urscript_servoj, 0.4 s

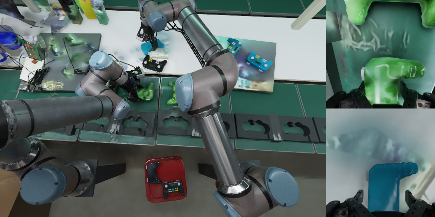R joints 114 -20 23 -93 -91 -94, 765 77 37, 0 0 -100, -88 -47 -1, 88. L joints 51 -72 128 -160 -108 53, 428 122 30, -2 -39 -92, 100 -5 0, 72. Camera 85 0 757, 33 0 -94, 0 -100 0
servoj([1.9815, -0.3496, 0.3976, -1.6208, -1.5802, -1.6424]) # right
rq_move(0) # right
servoj([0.8929, -1.2533, 2.2367, -2.7973, -1.8845, 0.9195]) # left
rq_move(46) # left

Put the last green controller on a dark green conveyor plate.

servoj([1.9821, -0.3519, 0.4188, -1.6393, -1.5802, -1.6417]) # right
rq_move(118) # right
servoj([0.8917, -1.2387, 2.2372, -2.8074, -1.8881, 0.9176]) # left
rq_move(1) # left
